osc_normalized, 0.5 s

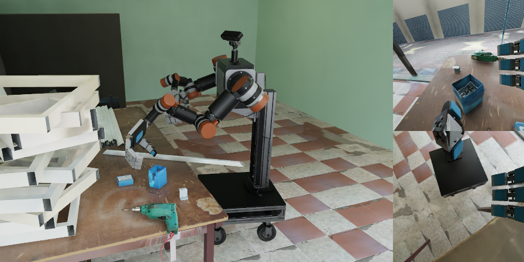R 412 -45 137, -35 -36 -87, -68 -54 50, 79, tips -101 -51 144, -124 -147 145, -98 -165 142, -69 -180 139. L 625 643 143, -76 45 -46, 46 88 10, 104, tips -103 48 144, -135 171 142, -105 185 141, -74 197 139. Base. Head 35 36. Camera 565 2254 856, -10 -93 -34, -99 11 0

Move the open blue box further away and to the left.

[0.000, 0.000, 0.000, 0.000, 0.000, 0.000, -0.14, 0.000, 0.000, 0.000, 0.000, 0.000, 0.000, 0.000, 0.000, 0.000, 0.000, 0.000, 0.000, -0.044, 0.073, -0.156, 0.094, 0.132, 0.001, -0.45, 0.000, 0.000, 0.000, 0.000, 0.000, 0.000, 0.000, 0.000, 0.000, 0.000, 0.000, 0.000, 0.000, 0.000, 0.000, 0.000, 0.000]
